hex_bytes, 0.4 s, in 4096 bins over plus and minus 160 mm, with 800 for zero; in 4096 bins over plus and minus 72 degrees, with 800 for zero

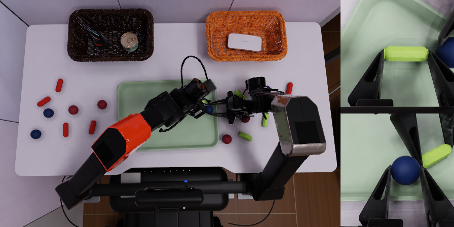R 156 845 145, -96 29 0, 0 -1 100, 34. L 114 848 184, 48 82 31, 54 1 -84, 51. Camera 874, 0 99 15, 100 0 0

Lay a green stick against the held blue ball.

7FF801804802802803FFF8097FA80C800800800E33
